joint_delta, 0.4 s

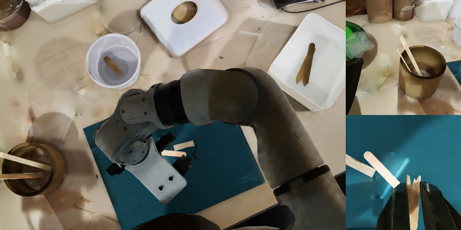R joints -102 -16 95 19 1 -39 72, 179 26 59, -25 -9 -97, -31 95 0, 9. L joints 11 18 79 -40 -23 50 -82, 156 293 182, 92 -31 -25, -31 -95 3, 82. Camera 139 -50 856, 13 2 -99, -41 -91 -7

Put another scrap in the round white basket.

R496502495500508499507491
